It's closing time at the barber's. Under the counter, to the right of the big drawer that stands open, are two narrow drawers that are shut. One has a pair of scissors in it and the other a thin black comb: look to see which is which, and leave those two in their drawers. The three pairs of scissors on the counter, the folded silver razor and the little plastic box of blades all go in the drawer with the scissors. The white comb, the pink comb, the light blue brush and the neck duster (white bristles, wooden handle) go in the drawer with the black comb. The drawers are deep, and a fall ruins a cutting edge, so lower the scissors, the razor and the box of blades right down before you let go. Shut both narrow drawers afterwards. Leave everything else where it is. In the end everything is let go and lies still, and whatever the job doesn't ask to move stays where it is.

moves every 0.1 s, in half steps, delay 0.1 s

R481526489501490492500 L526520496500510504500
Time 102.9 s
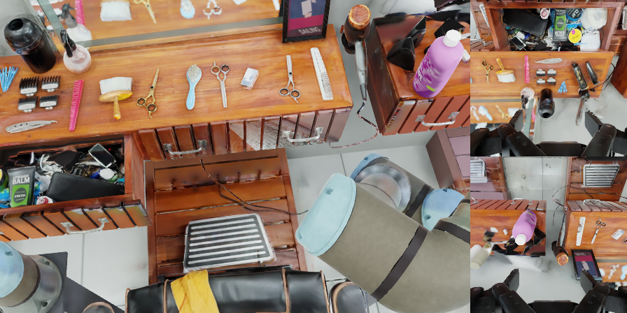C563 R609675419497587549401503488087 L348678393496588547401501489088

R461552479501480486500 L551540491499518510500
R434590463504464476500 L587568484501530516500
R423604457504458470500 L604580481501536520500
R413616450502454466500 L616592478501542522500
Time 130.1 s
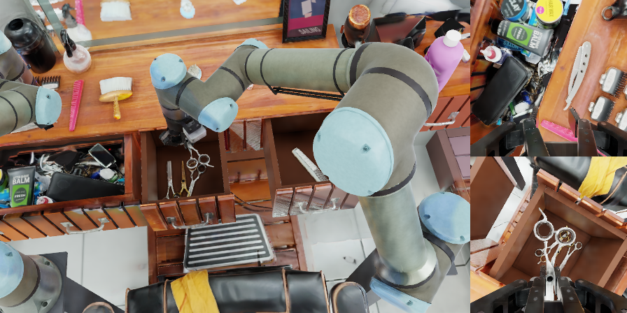C563 R462770392500600500420500440013 L358768412500600500462500593046

L396502523500542500500
L443502512500522500500
L476500506500510500500
hold
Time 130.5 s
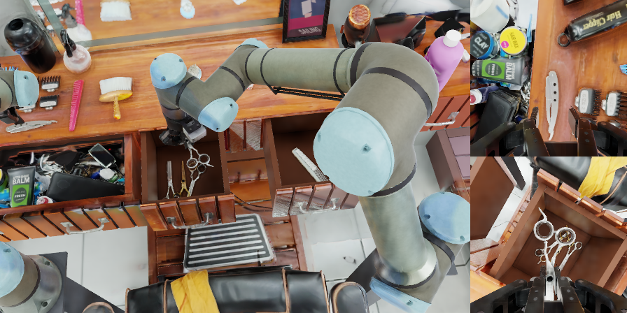C563 R462770393500600500420500440013 L345768415500600500480500598046

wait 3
R498532498
R496564498
R496610498 L498528500
R498632498 L496556502
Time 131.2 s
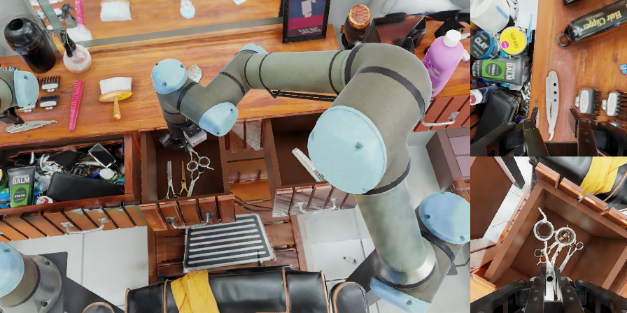C563 R462779393500600500420500440013 L345768414500600500480500598046

R500648498 L492578501
R502650498 L492576501
R502650498 L494552500
R502648498 L498528498
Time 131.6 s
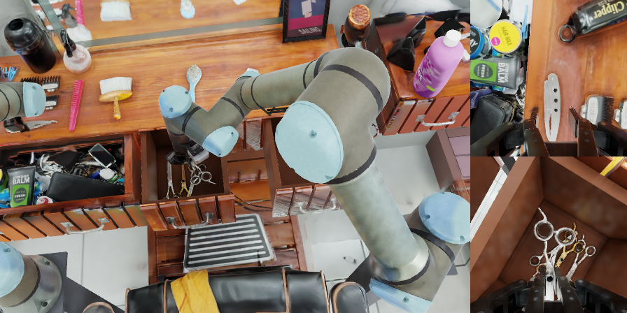C563 R462805392500600500420500440013 L344781415500600500480500598046

R502628498 L498506498
R500606500 L498504498
R500564500
R500540500
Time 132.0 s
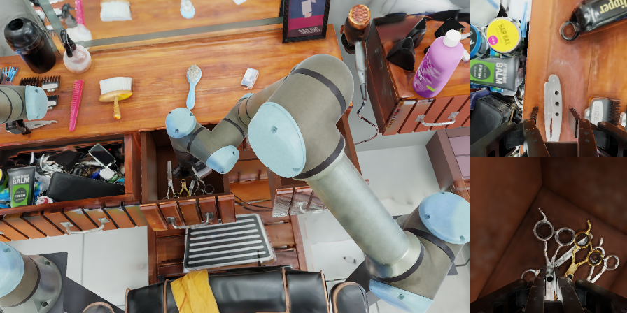C563 R462825392500600500420500440013 L344782415500600500480500598046

R500516500 L500502500498498500485
R500514500 L502502500500498500485
R500508500 L500500500500498500470
R500506500 L500500500500500500484
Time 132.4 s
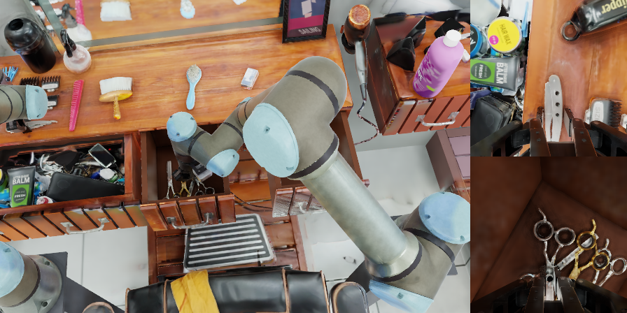C563 R462826392500600500420500440013 L344782414500600500479500598031

R500504500 L500498502500500500482
R500506500 L502498502500500500488
R500504500500500500514 L504466500500500500475
R500502500500500500511 L504430498500500500475
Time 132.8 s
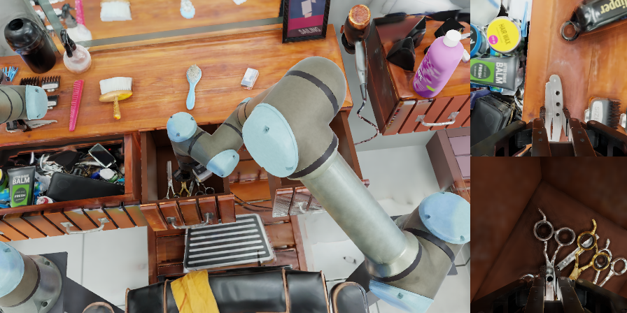C563 R462827392500600500420500440013 L344782414500600500479500598026

R500466500500500500511 L541402489500500500475
R500432500 L578402479
R500380500 L625438466500498500490
R498358500 L639476459
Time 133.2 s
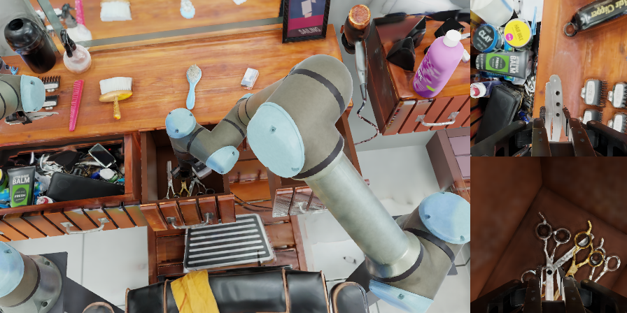C563 R462817392500600500420500440024 L356765412500600500479500598026

R500340500 L651508454500496500490
R498342500 L649508456
R498340502 L651508456500496500490
R500340506500502502500 L651508456
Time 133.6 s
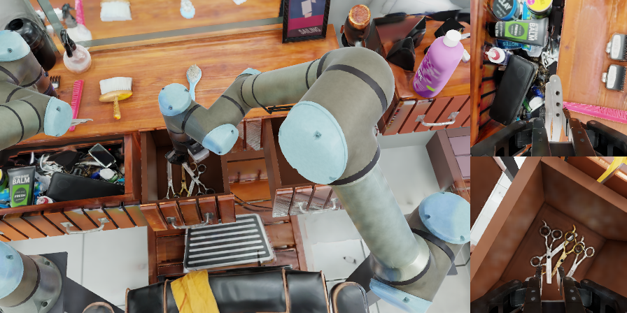C563 R462789392501600500420500440024 L383766403500600500477500597026

R522358534500516500500 L651508456500496500490
R542376563500530500500 L649508456
R568426599502548500530 L651508456500496500490
R578462616502556502530 L649510456
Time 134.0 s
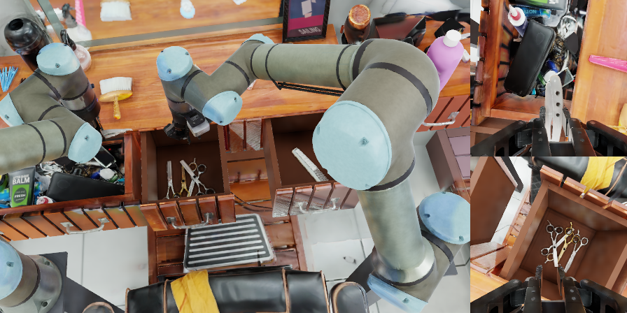C563 R468767402501600499411500454026 L410768395500600500475500597026

R590496626502562500528 L651508458500496500490
R590500624500560500515 L651508458
R590502624500560500500 L653508458500496500490
R590502626500560500500 L651510458
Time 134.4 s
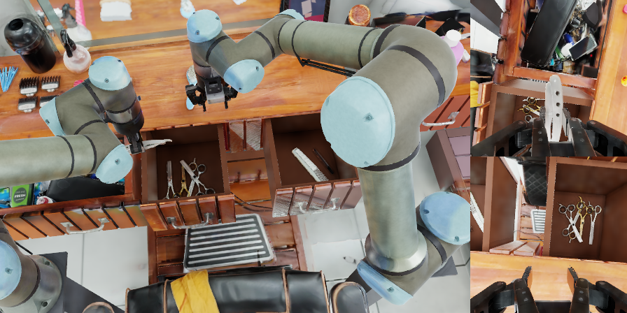C563 R485766424500600500400500490054 L438769388500600500473500596026

R588504626500562500500 L631508463
R590504624500560500500 L610506467500498500490
R577504607500552500500 L561502482
R564504591500544500500 L524502494
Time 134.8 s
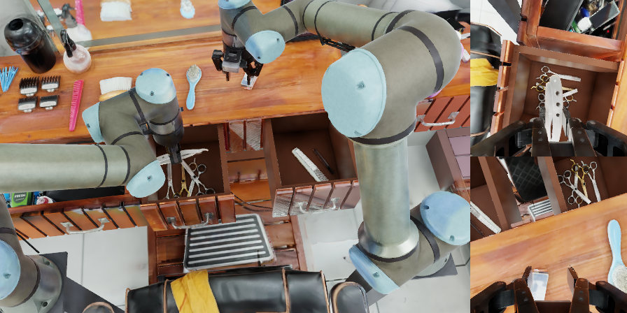C563 R501767447500600500404500527054 L458770382500600500472500596026

R533502548500524500500
R517502521500510500500
hold
hold
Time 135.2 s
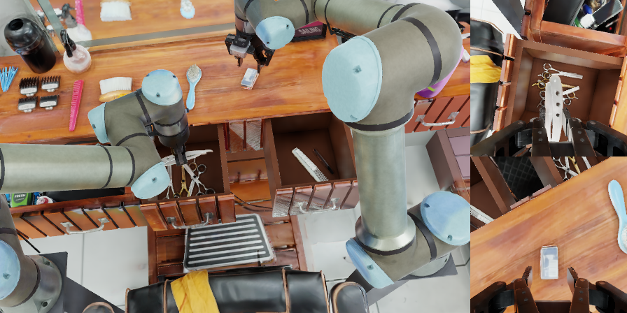C563 R505767453500600500407500537054 L458770382500600500472500596026

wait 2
L500530498
L500560498
L500604498
L500624498
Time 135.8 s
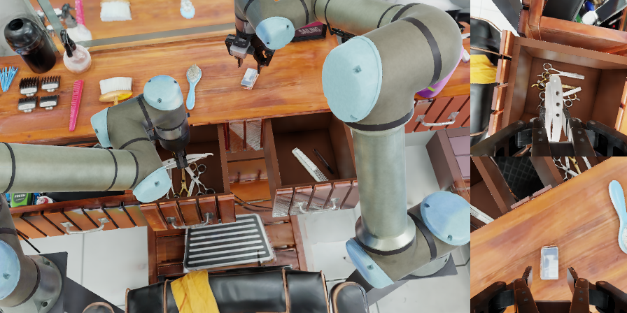C563 R505767453500600500407500537054 L458779382500600500472500596026

L500640498
L500640498
L500640498
L498640498
